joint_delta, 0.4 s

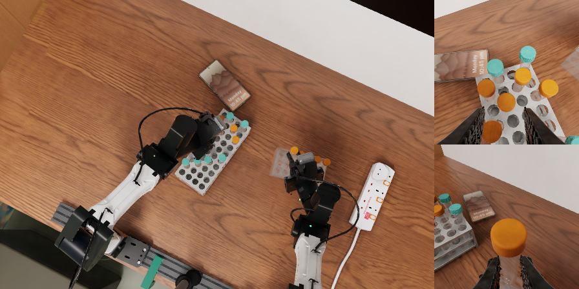R joints 6 96 47 25 -34 -16, 436 -106 173, 69 64 -34, 68 -73 3, 15. L joints -14 87 54 -9 13 10, 405 120 172, 67 -37 -64, -48 -88 0, 32. Camera 159 -11 1470, 16 8 -98, 44 -90 0

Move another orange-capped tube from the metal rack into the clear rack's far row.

R497516507501515509495 L508505476518485484499
